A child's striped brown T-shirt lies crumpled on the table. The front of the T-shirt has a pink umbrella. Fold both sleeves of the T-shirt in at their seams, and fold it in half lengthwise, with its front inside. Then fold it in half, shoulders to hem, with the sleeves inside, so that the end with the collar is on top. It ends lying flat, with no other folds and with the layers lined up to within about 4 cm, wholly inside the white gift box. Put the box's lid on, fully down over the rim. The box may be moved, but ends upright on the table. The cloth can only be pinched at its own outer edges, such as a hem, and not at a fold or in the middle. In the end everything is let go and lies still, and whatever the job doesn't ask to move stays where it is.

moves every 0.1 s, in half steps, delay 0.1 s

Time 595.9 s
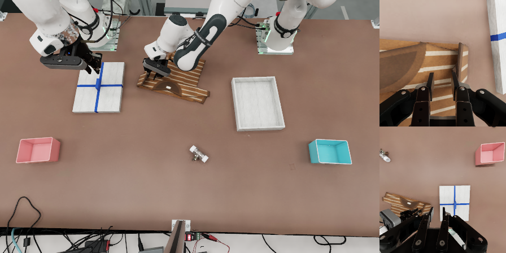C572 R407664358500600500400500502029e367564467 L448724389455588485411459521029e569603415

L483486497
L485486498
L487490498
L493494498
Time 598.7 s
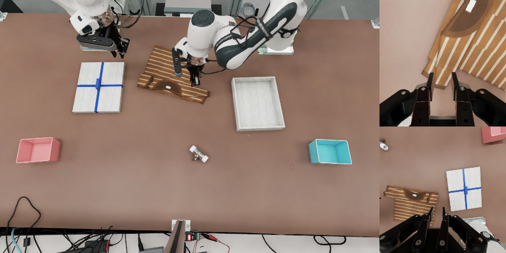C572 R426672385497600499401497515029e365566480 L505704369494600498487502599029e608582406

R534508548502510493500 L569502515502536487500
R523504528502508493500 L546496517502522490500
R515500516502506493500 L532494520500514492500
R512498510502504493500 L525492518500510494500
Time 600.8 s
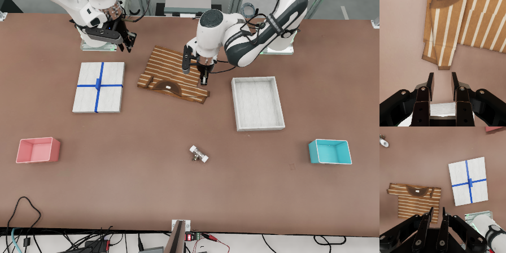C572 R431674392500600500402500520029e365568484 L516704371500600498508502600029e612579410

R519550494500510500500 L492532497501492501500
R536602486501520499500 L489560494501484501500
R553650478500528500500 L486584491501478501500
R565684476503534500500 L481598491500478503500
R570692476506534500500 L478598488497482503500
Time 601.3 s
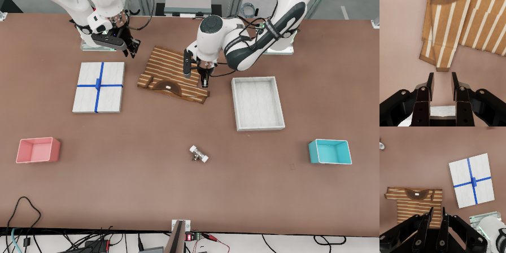C572 R434685391500600497404501527029e369567478 L517710371501600500501500600029e611581408

R570690473507532499500 L476594486497486503500
R562674476507524499500 L478584485496490501500
R557658482507518496500 L479576484494492503500
R550628489506512495500 L482564484494496503500
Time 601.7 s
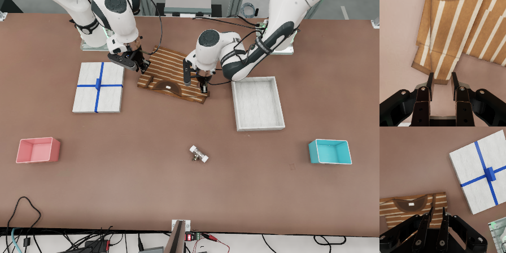C572 R439710388498600497409499541029e378565452 L516723371501600502494498600029e607587402

R541604492506506495500 L484554485493498501500
R533574494504504496500 L485542484493498501500
R527552494 L484532485491498502500
R526532498 L485522487491500502500
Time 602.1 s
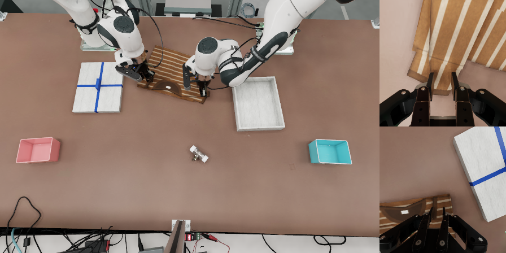C572 R442725387499600501410499544029e380570432 L516729371501600503493497600029e605591398

R525520501 L488516487491500502500
R524514502 L489512488493500501500
R522512504 L489512488493500501500
R520512504 L489512488493500501500
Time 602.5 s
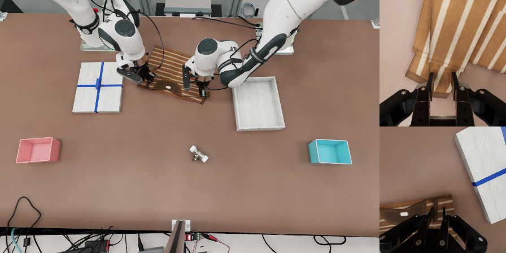C572 R443726387500600502410499544029e381571429 L515730370500600502492498600029e604592398

R518514502 L489512491493500501500
R517514503 L492510494
R514512503 L494506497
R507508502
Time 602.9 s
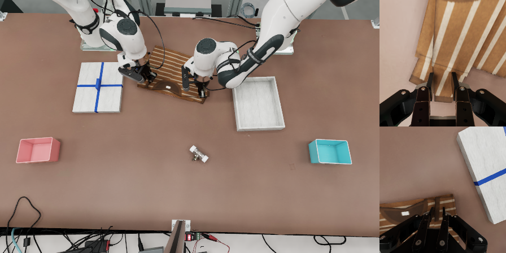C572 R444727387500600500410500544029e382572428 L514732369500600499492501600029e603592397

R504504499
hold
hold
R497496500
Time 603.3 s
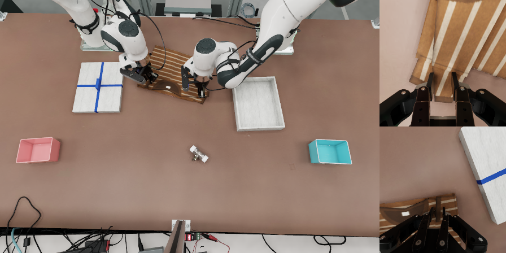C572 R445728387500600501410500544029e382573426 L514732369500600499492501600029e603593397

R497496500
R496496501
R496496501
R496496501
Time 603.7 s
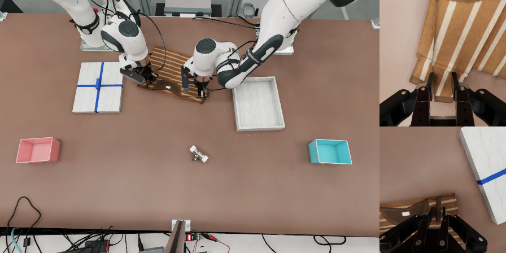C572 R446728387500600501410500544029e382573426 L514732369500600499492501600029e603593397

R496496501
R496496501
R496496501499500501470 L503500500500500500472
R496496501499500501470 L503500500500500500472
R496496501499500501471 L503500500500500500473
R496498501499500501486 L504502504501500499489
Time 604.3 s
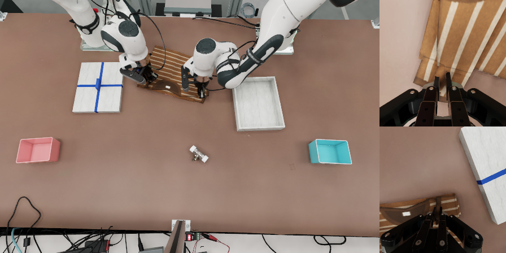C572 R446728387500600501410500544013e382573426 L513731368500600498492502600011e603593397

R496498501499500501488 L504502504501500499489
R496498501499500501488 L504502504501500499489
R497498503500500500488 L504500504
R497500503 L504500504
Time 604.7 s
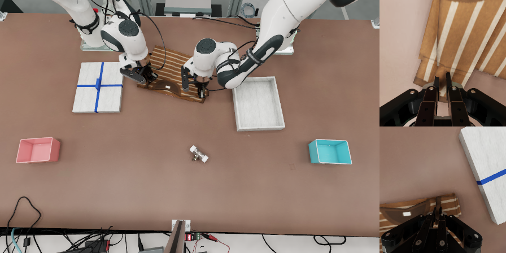C572 R445728387500600500410500544012e382573426 L513732368500600498492502600012e603593397

R497500503 L504500504
L504500504
L504500504
L504500504
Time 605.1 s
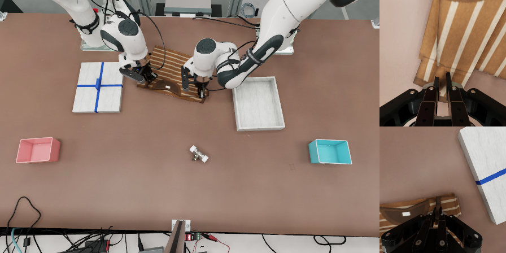C572 R445728387500600500410500544012e382572427 L513732368500600498492502600012e603593397

L504500504
L504500504
L504500504
R496472498500494500490 L510496505
R490444495500486500490 L518492505501496499490
R479422486500470500490 L535490506501490499490
R464412476499456501490 L555490506501484499490
R452432460497442503490 L578490507501478499490
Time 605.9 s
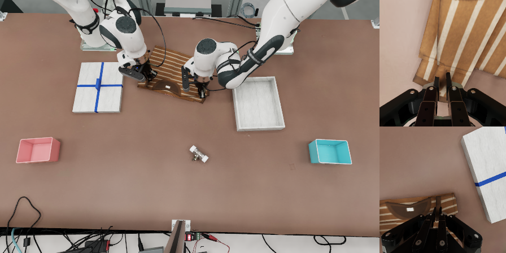C572 R445722386501600501407501537012e380570432 L514732368500600499491501600012e604592397

R447458451497434503490 L597490508500472500490
R455500449501436501490 L607490510499472499490
R469534449506442500490 L610490510499472496490
R483554455507456499490 L597490511499476496490
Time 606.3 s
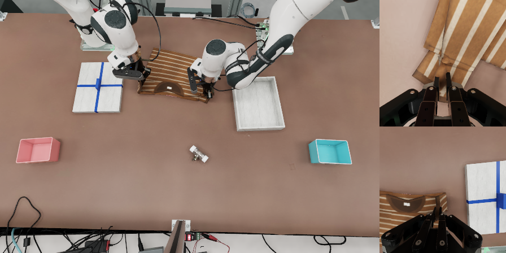C572 R438715379499600497400500507012e378567440 L522731369498600500480500598012e608589398

R497566456507464499490 L582490509499480496490
R514560462507474496490 L562490508499484496490
R520552468507482496490 L546490506497488497490
R519538474507488496490 L537490504497492497490
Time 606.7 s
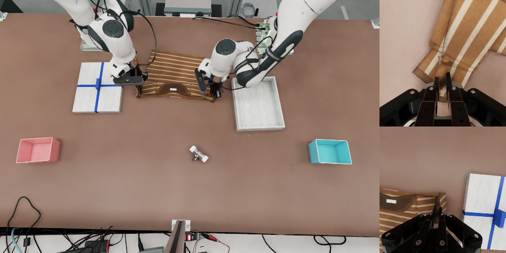C572 R434721375499600498400498491012e377569433 L530732369499600500473499596012e611586401

R514528479506492497490 L530490503497494497490
R509522483504492499490 L528490501497494497490
R503518486503494500490 L527490500497494497490
R503518486503494500490 L527490500497494497490
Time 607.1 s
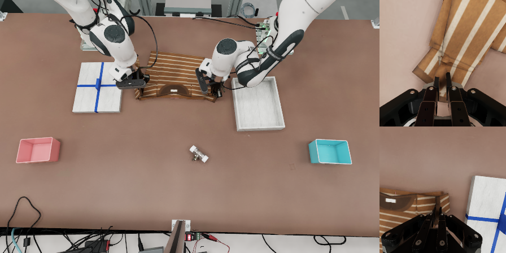C572 R436723374500600499401500490012e377571428 L531732370499600501471499596012e612585402

R503518486503494500490 L526490498497496497490
R503518489 L520490498
R499518496 L512490495
R494518503 L505492493
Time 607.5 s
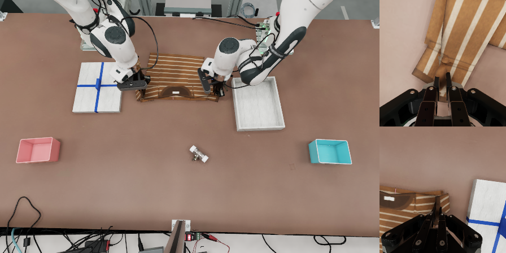C572 R438723372501600498401500487012e378572427 L534731371499600500469499595012e612584404

R487512507 L500494492
R486508508 L499500496
R486502505 L497504500
R488498505 L494506503
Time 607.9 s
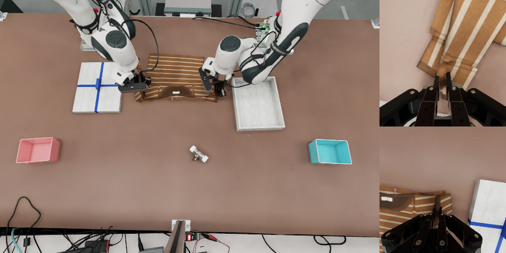C572 R438725372501600500401501487012e378573424 L535730370500600499468501595012e612582405

R490498504 L494504503
R490498504 L493504501
R490498504 L493504501
R490498504 L494504500
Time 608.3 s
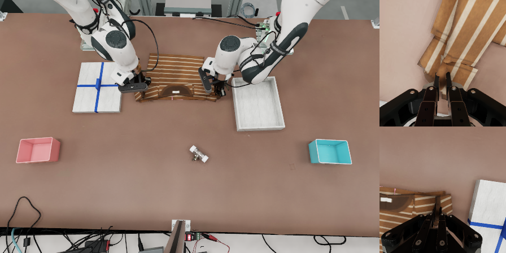C572 R438725372501600500401501487012e378573424 L535730370500600499469501595012e612582405

R491496505 L494504500
R491496502 L496504498
R493496501 L497504497
R493494501 L497504497
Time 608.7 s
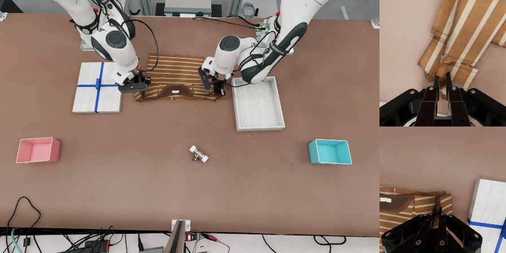C572 R437725372500600501401501487012e378573424 L535730370500600499469501595012e611582406

R493494501 L497504497
R493494501 L497504497
R493494501 L497504497
R494496500 L497504497
R496496501 L499504496
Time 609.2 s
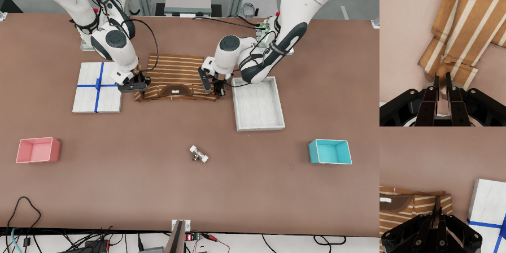C572 R437725372500600500401500487012e378573424 L535730370500600499469501595012e611582406

R496498501 L499504496
L499504496
L499504496
L499504496
L500504497
L500504497
L500504497
L500504497
L500504497
L500504497
R528494501500512500490 L500504497
R559490499500524500490 L500504497
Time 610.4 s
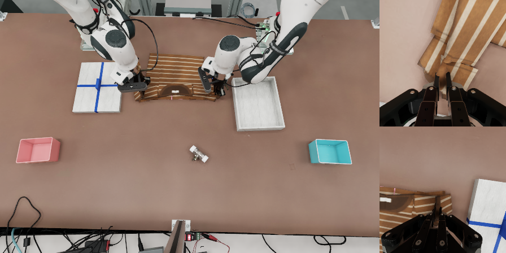C572 R437725372500600500401500487012e378573425 L535730370500600499469501595012e611582406

R585490498500534500490 L500504497
R608492493499538499490 L499504499
R622502488500540497490 L492502500
R631516485500538494490 L486500502
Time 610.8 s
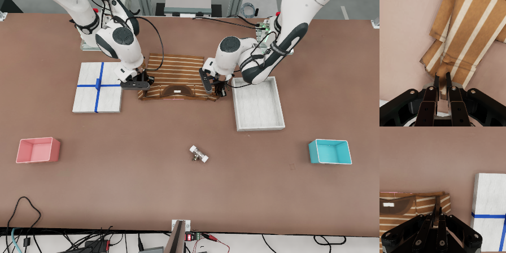C572 R442723373497600500400497501012e380573425 L536730370501600499469501595012e612582405

R625524485502534493490 L484498501
R617528485502530493490 L483498499
R598524485502524493490 L483498499
R585518486502518493490 L485496498
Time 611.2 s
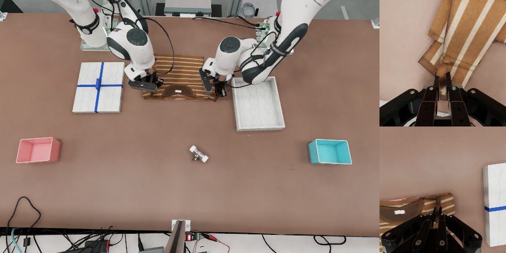C572 R453725373497600500401497515012e385576421 L536731370501600499469501595012e612582405

R570510487500514492490 L486496497
R561504490500510492490 L487498495
R554502491499508493490 L493498495
R554500491499506493490 L497500497
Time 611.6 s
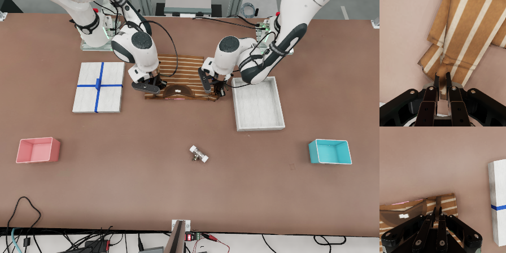C572 R456727372497600500402497520012e387578418 L535730370501600499470501595012e611583405

R554500494499506493490
R554500494499506493490
R550502495500504494490
R537504496
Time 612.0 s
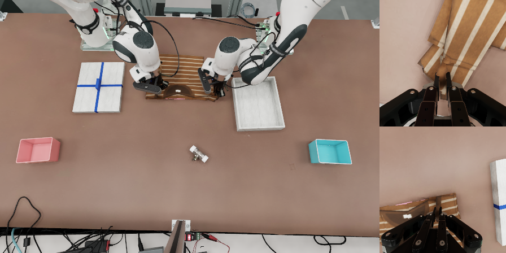C572 R459726372498600500402498521012e388579418 L534730370500600500469500595012e612583405

R520506498
R507504499
hold
R496496501
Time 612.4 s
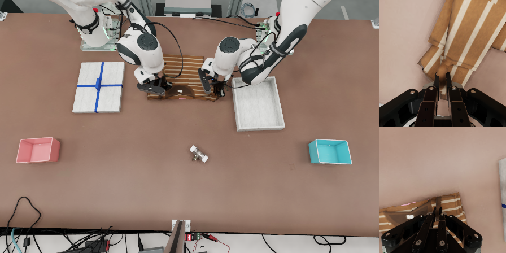C572 R463728371499600500403499522012e389581416 L534730370500600500469500595012e612583404

R496494501
R496494501
R496494501
R496494501
R496494501
R496494501
R494494500
R494494500499500499516
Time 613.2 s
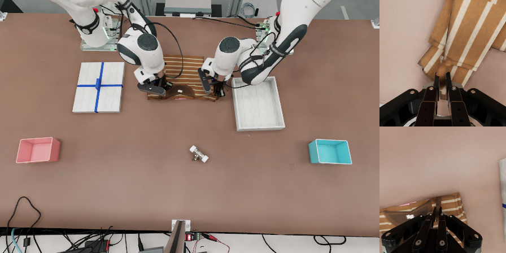C572 R463728371500600500402499522012e389581416 L534730370500600500469500595012e612583404

R493496501500500500516
R493498504500500500516
R494500505500500500508
R495502507
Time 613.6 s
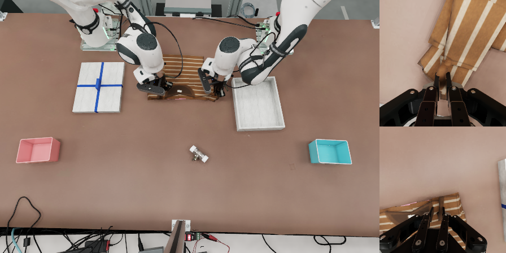C572 R463727371500600500403500522028e389580416 L534730370500600500469500595012e612583404

R498502504
hold
hold
hold
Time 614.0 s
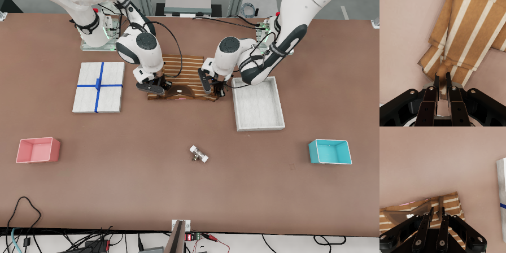C572 R462727372499600500403499522027e389580416 L534730370500600500469500595012e612583404

hold
hold
hold
hold
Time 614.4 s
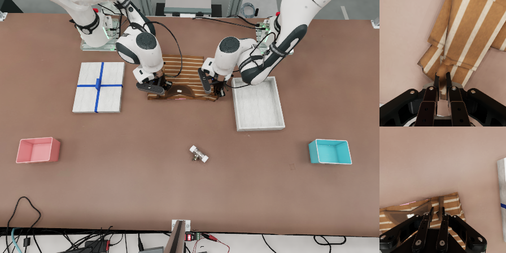C572 R462727372500600500403500522027e389580416 L535730370500600500469500595012e612583404

R499492493
R498482486
R494486473
R491492464
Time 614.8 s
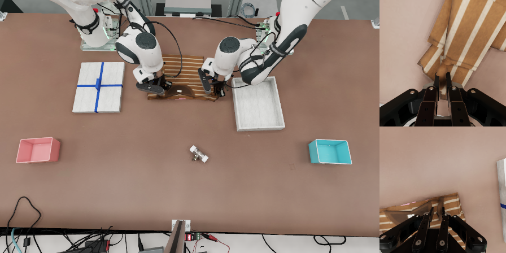C572 R462726371500600499403500523027e389580417 L535730370500600500469500595012e612583404

R493504469
R497514476
R502518482
R508520488503494500500
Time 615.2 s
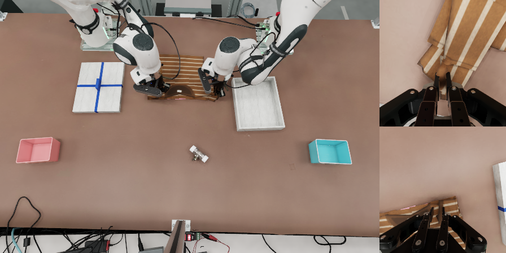C572 R460726368500600499403500524027e388580417 L535730370500600500469500595012e612583404

R509520489503494500500
R509518489503494500500
R510518488503494500500
R510516488503494500500
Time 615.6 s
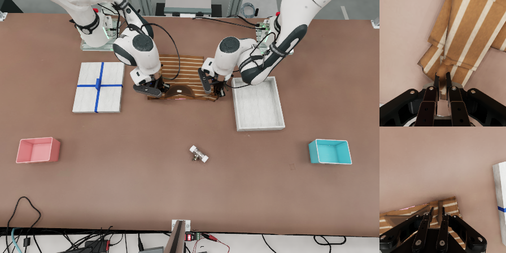C572 R460726368500600499403500524027e388580416 L535730370500600500469500595012e612583404

R510516488
R510514488
R509512492
R506506495
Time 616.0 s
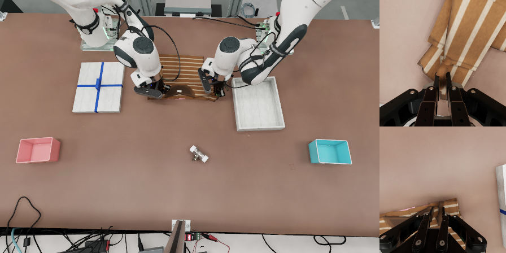C572 R461728367500600500403500522027e388581415 L535730370500600500469500595012e612583404

hold
R501496501
R497494503
R496494504
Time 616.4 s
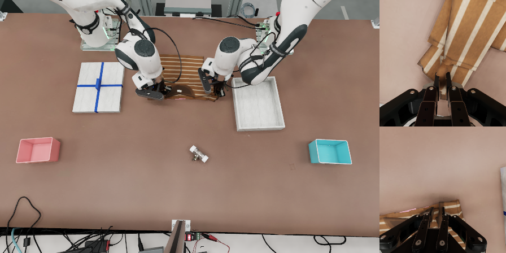C572 R462729366501600500402501522027e389582413 L535730370500600500469500595012e612583404

R494496503
R494496503
R494496503
R494496503
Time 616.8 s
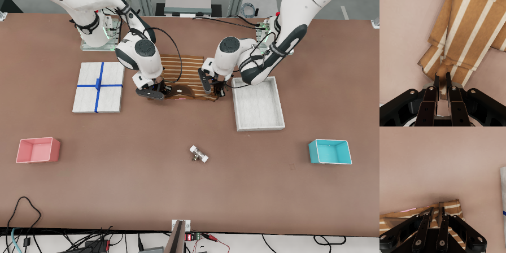C572 R462729366500600501402500521027e389582413 L535730370500600500469500595012e612583404

R494496503
R496496501
R496496501
R496496501
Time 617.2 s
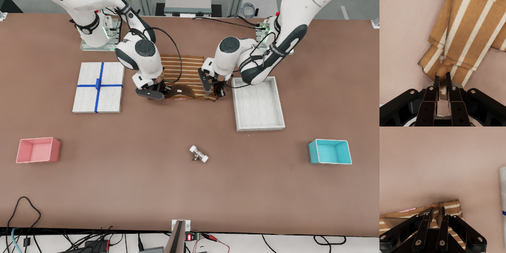C572 R462729366500600501402500521027e389582413 L535730370500600500469500595012e612583404

R497496503
R497498503
R498498504
R498500504
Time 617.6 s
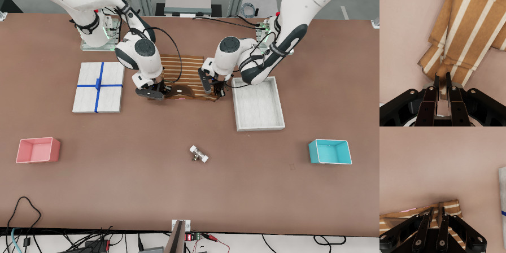C572 R461728366500600500402500522027e389582414 L535730370500600499469500595012e612583405

hold
hold
hold
hold
